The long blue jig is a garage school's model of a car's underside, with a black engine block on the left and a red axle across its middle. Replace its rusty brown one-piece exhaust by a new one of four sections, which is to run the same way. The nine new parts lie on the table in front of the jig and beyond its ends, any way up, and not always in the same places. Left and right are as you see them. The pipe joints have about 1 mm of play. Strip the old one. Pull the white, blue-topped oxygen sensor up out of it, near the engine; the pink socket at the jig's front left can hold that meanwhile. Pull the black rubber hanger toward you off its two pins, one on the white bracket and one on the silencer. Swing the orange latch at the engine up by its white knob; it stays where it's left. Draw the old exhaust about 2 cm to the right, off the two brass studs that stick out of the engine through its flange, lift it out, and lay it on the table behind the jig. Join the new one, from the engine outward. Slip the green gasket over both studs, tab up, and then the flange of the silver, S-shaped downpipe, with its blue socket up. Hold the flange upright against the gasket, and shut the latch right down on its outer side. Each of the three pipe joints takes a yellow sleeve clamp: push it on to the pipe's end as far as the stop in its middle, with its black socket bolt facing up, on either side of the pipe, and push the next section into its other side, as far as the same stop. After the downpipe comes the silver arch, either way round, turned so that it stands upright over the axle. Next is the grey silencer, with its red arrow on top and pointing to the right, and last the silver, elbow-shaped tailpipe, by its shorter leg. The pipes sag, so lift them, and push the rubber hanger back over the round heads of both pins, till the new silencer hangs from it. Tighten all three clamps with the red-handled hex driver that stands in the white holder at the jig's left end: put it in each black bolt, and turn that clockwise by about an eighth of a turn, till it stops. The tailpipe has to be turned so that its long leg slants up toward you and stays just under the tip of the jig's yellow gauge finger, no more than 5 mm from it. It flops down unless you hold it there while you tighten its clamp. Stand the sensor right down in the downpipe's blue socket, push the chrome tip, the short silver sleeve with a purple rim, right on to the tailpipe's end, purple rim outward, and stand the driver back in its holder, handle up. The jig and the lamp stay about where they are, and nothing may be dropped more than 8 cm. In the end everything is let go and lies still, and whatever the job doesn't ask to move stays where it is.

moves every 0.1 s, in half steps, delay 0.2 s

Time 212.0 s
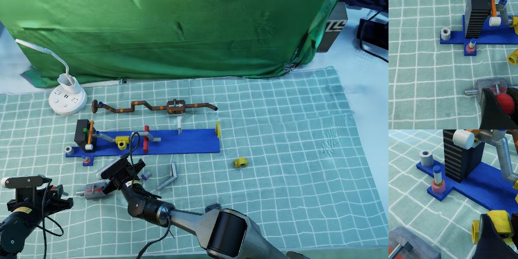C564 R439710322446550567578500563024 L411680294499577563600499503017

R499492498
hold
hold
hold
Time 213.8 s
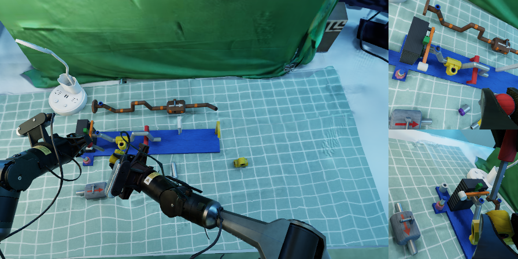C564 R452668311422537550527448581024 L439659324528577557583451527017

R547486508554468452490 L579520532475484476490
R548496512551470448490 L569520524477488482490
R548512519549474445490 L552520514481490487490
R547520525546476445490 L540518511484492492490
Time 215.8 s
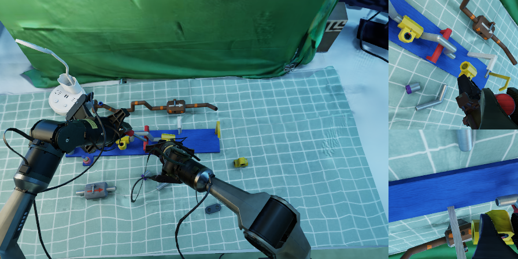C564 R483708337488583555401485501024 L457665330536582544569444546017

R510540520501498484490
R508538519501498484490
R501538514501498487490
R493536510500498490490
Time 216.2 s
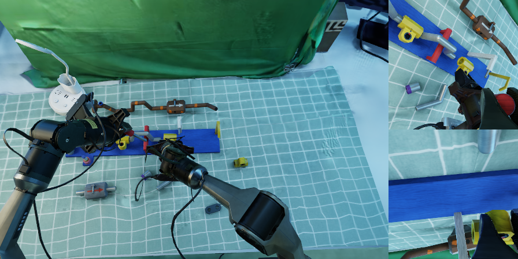C564 R484713339492583555400491499024 L457665330536582544569444546017

R489530505500500493490
R488524504
R492520503
R496516501
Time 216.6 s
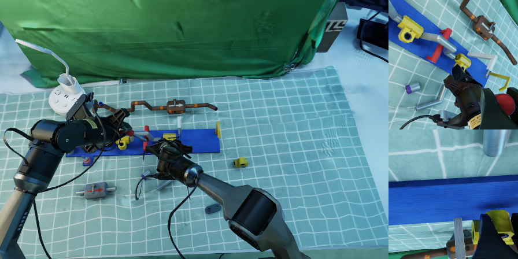C564 R483715340494583555400494499024 L457665330536582544569444546017

R500516500
R501514502
R501514502
R501514502
R500514500
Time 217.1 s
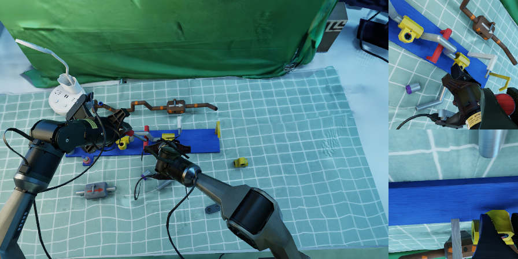C564 R482716341495583555400494499024 L457665330536582544569444546017

R500508500
hold
hold
hold
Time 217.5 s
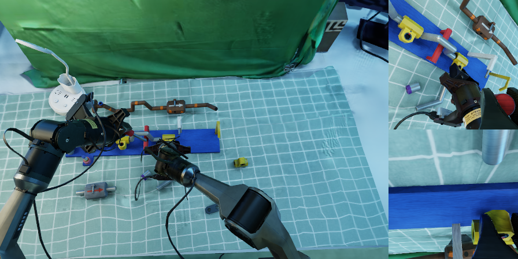C564 R482718341496583555400496499024 L457665330536582544569444546017

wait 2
R500498497500498497490
R500494497
R499492496
R499490496500498497490
R500490497
R499490498
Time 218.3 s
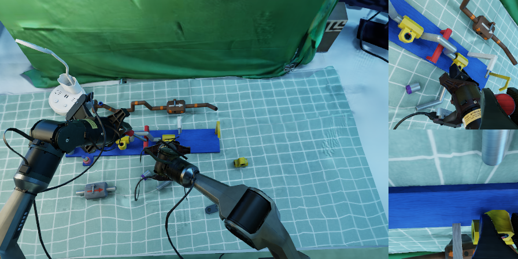C564 R482717340497583555400497499024 L457665330536582544569444546017

R500492500
R498492501
R498492501
R500492500
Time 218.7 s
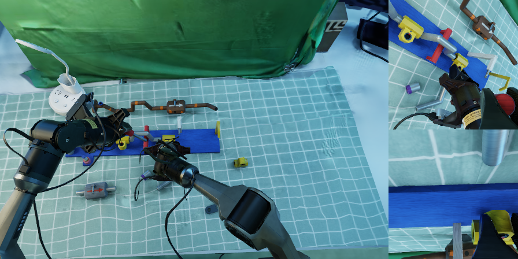C564 R482717340497583555400497499024 L457665330536582544569444546017

R499494498
R500494500
R500494500
R500496500
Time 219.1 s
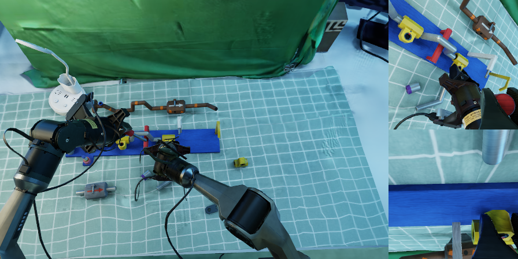C564 R482717340497583555400498499024 L457665330536582544569444546017

hold
hold
hold
hold
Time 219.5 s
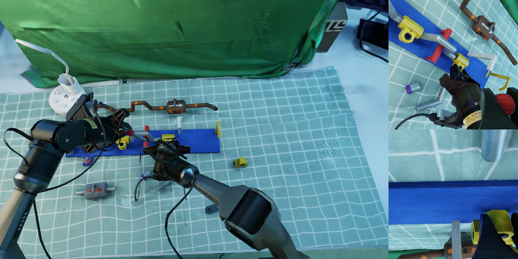C564 R482716340497583556400497498024 L457665330536582544569444546017

R499500498
R499498498499498498490
hold
hold
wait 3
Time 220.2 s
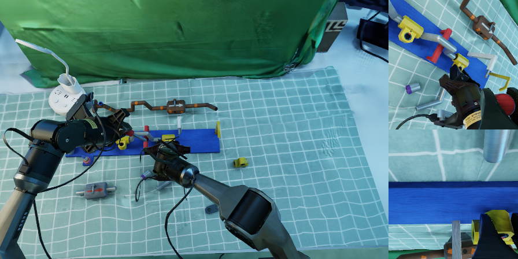C564 R482716340497583555400498497024 L457665330536582544569444546017

hold
hold
hold
R499500498
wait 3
R499500498
R498500497
R495500496
R494500495
R494502495
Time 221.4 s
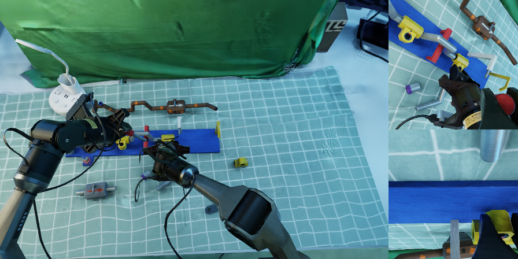C564 R482716339497583555400498497024 L457665330536582544569444546017

R494502495
R495502496
R493504497
R494504499
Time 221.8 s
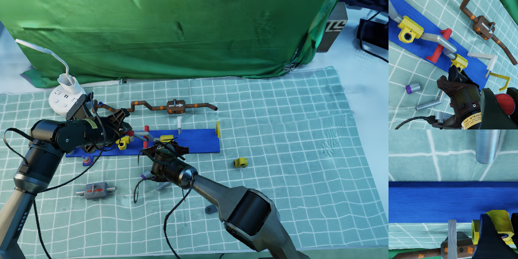C564 R481716339497583555400499497024 L457665330536582544569444546017

R494504499
R494506499
R494504499
R492506499
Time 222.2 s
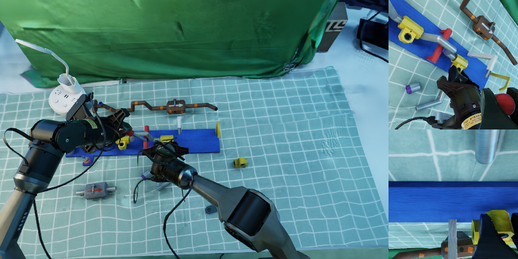C564 R481715339498583555400499497024 L457665330536582544569444546017

R489506498
R486504498
R484504499
R484504499
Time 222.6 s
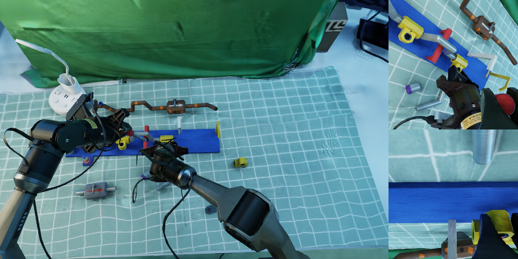C564 R480715339498583555400499498024 L457665330536582544569444546017

R487506499
R487506499
R488506501
R493508500
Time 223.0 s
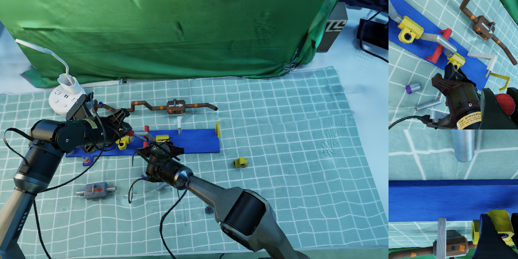C564 R477715339496583556400497497024 L457665330536582544569444546017

R494506499
R497508500
R499506498
R499506498
